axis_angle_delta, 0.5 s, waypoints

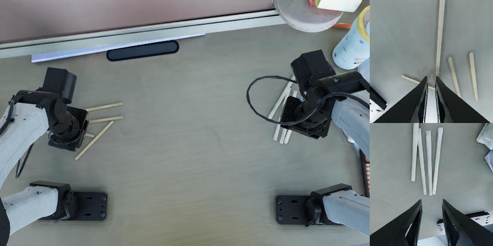R 197 -248 75, -1 2 -100, -33 -95 -2, 40. L 176 291 21, -3 -1 -100, 98 -22 -3, 17. Camera 1 -1 856, 25 2 -97, 2 -100 -2

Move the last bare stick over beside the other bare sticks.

right position: 0.0 0.0 0.0; rotation: -0.69 0.43 0.59 0.1; gripper: 4.0
left position: 0.6 0.1 5.1; rotation: -0.04 -1.00 -0.01 2.0; gripper: 4.0
